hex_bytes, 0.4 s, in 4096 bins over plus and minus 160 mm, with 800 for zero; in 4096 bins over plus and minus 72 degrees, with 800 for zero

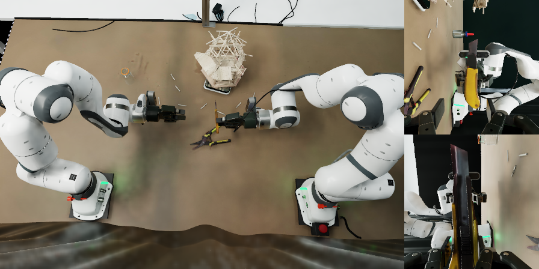R 62 1107 434, -100 4 -4, 4 100 -1, 41. L -96 1109 471, 100 4 -4, 4 -100 1, 63. Camera 1273, -1 95 32, 100 1 0

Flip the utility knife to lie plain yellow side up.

7CF847A2F81582B7F7FCF7EA7EF98D7D680A8014CD
